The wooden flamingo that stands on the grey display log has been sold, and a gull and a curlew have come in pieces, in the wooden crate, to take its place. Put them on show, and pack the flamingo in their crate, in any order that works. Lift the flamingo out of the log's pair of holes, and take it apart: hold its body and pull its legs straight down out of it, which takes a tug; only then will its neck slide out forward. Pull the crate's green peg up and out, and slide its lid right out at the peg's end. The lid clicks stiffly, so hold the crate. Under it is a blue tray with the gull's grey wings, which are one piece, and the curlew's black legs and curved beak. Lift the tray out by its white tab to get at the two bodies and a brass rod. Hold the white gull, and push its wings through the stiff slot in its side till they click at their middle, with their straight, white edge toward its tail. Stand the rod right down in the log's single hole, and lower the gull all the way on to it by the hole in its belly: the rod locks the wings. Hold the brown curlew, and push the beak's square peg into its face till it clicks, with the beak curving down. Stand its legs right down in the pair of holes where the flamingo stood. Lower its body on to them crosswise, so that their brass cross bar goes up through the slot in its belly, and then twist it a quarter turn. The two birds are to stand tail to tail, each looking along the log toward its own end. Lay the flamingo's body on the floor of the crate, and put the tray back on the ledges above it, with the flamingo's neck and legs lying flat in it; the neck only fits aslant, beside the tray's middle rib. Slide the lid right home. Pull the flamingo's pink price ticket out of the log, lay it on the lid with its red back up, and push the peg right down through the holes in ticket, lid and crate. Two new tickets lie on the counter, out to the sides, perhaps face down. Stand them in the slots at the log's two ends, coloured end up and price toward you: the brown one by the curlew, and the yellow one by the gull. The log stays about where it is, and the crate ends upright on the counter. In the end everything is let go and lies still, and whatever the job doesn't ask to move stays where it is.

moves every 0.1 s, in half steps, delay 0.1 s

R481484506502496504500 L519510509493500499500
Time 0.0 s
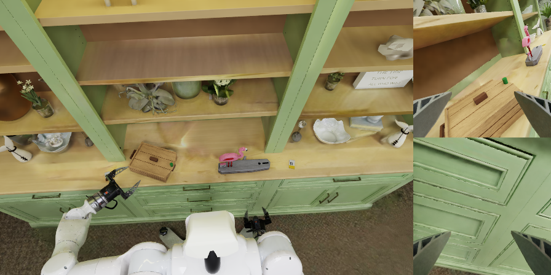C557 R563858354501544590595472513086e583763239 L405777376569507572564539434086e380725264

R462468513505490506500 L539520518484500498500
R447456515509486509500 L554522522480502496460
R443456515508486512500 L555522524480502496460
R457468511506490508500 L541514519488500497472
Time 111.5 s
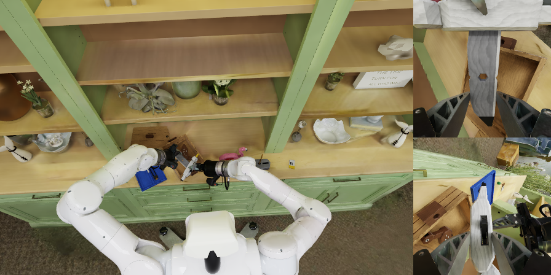C557 R475778387417549527445421474030e598746314 L458783402544579542448561440033e401680309

L502502495
L500502496
hold
hold
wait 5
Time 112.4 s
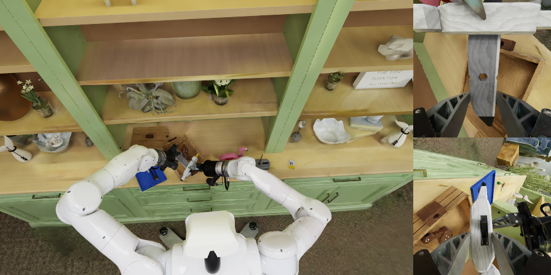C557 R475778387417549527445421474030e598746314 L459783402544579542448561440033e400680309

L499500498
L501500497
L505500496
L506500493
L508498490
L510498489
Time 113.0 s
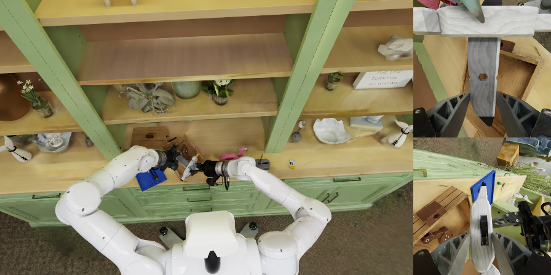C557 R475778387417549527445421474030e598746314 L459783401544579542448561440033e400680308

L508498490
L510498489
L513498485
L516498486
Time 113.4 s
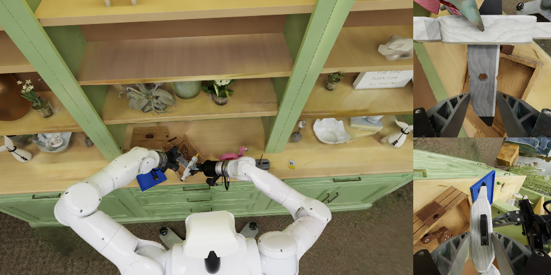C557 R475778386417549527445421474030e598746314 L460783399543579543448561440033e400679307

L516496486
L518496485
L518496485
L518496485
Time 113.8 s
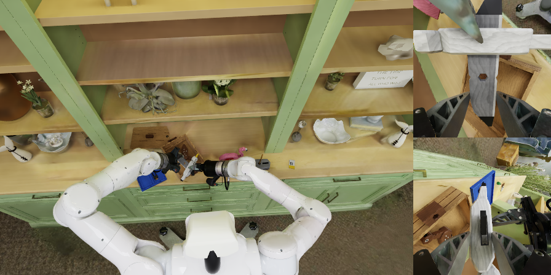C557 R475778386417549527445421474030e598746314 L461782397543580543448560439033e400678307

L518496485
L516496486
L514496487
L516496486
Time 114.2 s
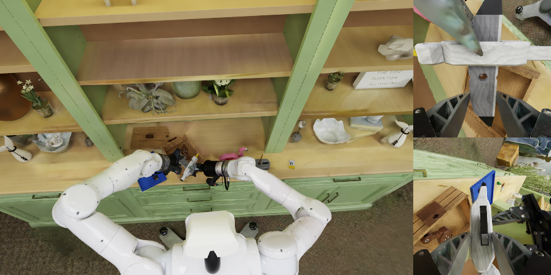C557 R475778386417549527445421474030e598746314 L463782395543580543448560440033e399678306

L514496487
L514496487
L514496487
L514496487
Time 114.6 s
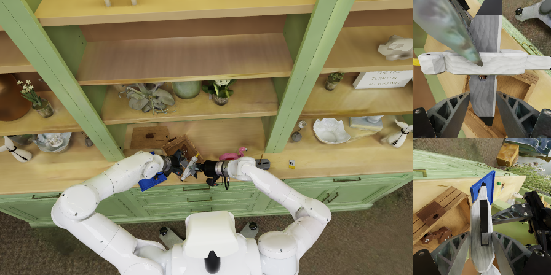C557 R475778386417549527445421474030e598746314 L465781393543580543448561440033e399677305

L514496487
L514496487
L514496487e493506494
L513496490e493506494
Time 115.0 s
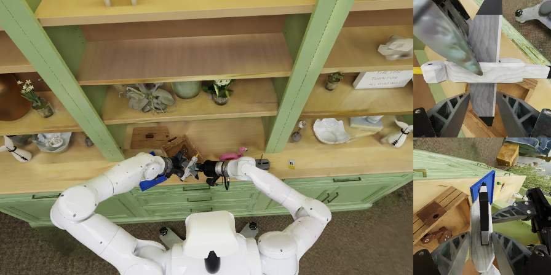C557 R475778386417549527445421474030e598746314 L467781391543580543448560439033e399677304

L516496491
L512498492
L504498498
L504498498
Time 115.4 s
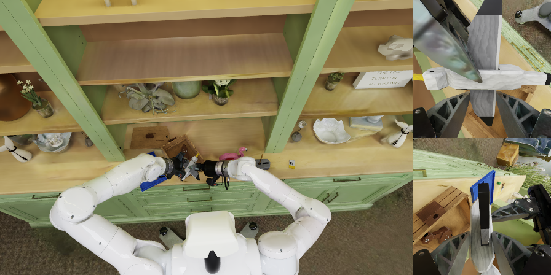C557 R475778387417549527445421474030e599746314 L468781390543580542448560439033e398677304

L504498498
L504498498
L504498498
L504498498
L504500498
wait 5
R526498495499504507490 L504500498499502498514
R553496491500508515490 L502498499499502498511
R572498489500512520490 L495502502500498500509
R577500490498512521490 L489504505
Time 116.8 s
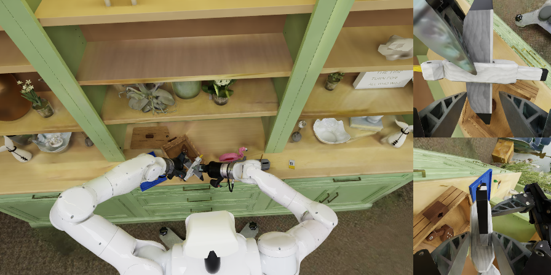C557 R481777385414542530450417476030e604744308 L470780389546579541448561441044e398677304

R562502487498508516490e536488440 L489504505
R561504485499508518490e531488442 L486496502
R567500483499510522490 L483488497
R578506487496512521490 L482484495
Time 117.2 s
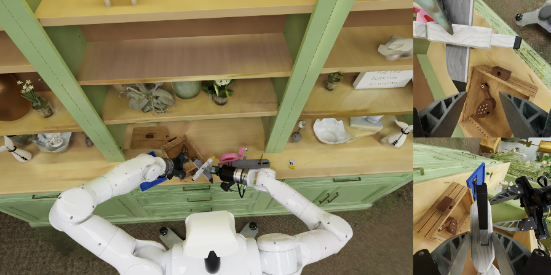C557 R494776383411529535462410478030e612740297 L469779389545579541448561440044e397677303

R552508490497506512490 L484490498
R553506491497508512490 L479492498500500504500
R562496487499510518490 L473492494498500505500
R578506487498510521490e517472464 L469488494498500505500
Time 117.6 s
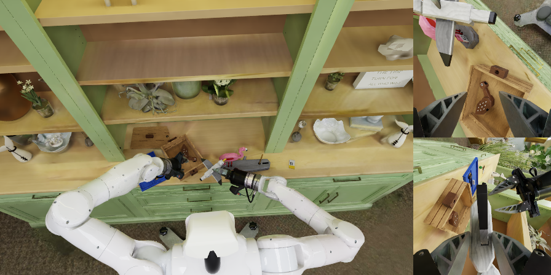C557 R506775381410518541472406481030e616734290 L467777387545579541447560440044e396677300

R552508490498506514490e508490474 L475492498
R553508491497508512490 L471498500497500508500
R562498487497510519490 L462502498494502511500
R576506488498510521490 L454502501494502511500
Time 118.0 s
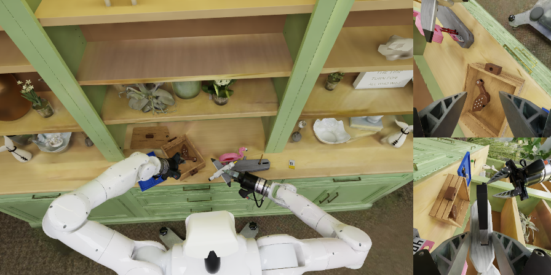C557 R518775379411507545484403483030e619730285 L463776385543582538444557440044e395676297

R552508490497506512490 L464502503497500508500e495504494
R552510490497508512490 L460512505496502511500e499504503
R562498487500510520490 L456520504493504514500
R575508486496510521490 L446528507491504519500
